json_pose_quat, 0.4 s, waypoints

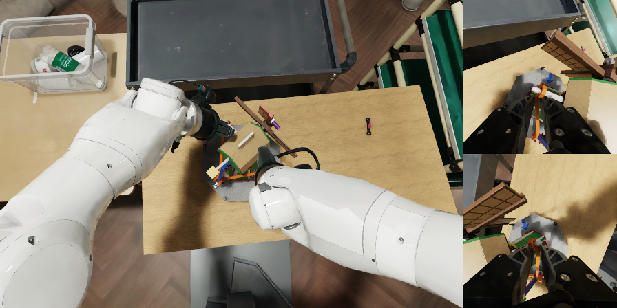R 422 -70 197, 36 -4 -93, -90 -28 -34, 7. L 538 35 191, 13 -47 -87, -44 -82 38, 7. Camera 308 22 861, 24 -1 -97, -4 -100 0
{"right": {"position": [0.422, -0.070, 0.197], "rotation": [0.094, -0.783, 0.593, -0.160], "gripper": 0.007}, "left": {"position": [0.538, 0.035, 0.191], "rotation": [0.226, 0.945, -0.203, 0.117], "gripper": 0.007}}

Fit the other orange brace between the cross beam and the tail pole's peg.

{"right": {"position": [0.421, -0.069, 0.196], "rotation": [0.090, -0.784, 0.587, -0.183], "gripper": 0.000}, "left": {"rotation": [0.226, 0.945, -0.203, 0.118], "gripper": 0.000}}
